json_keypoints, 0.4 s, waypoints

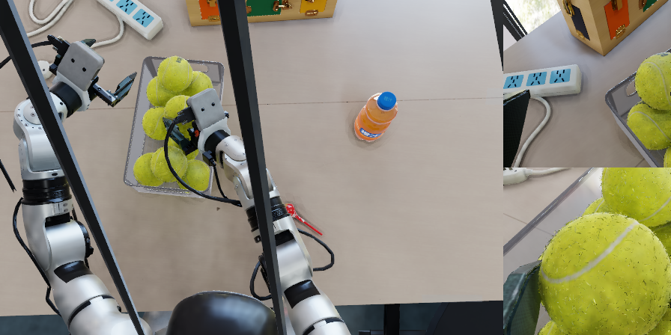R 403 152 92, 58 71 -39, 66 -69 -28, 64. L 443 264 192, 84 -34 -42, -47 -85 -23, 82. Camera 98 -16 932, 25 3 -97, 13 -99 0
{"right": {"points": [334.0, 66.1, 139.6, 375.4, 180.9, 104.0, 431.4, 122.6, 80.5]}, "left": {"points": [342.0, 304.8, 242.8, 418.8, 220.2, 180.1, 466.3, 306.8, 203.6]}}

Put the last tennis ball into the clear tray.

{"right": {"points": [330.0, 76.3, 145.3, 364.2, 196.0, 109.7, 431.2, 130.1, 85.1]}, "left": {"points": [342.2, 305.3, 242.8, 418.7, 220.6, 179.7, 466.5, 307.7, 203.6]}}
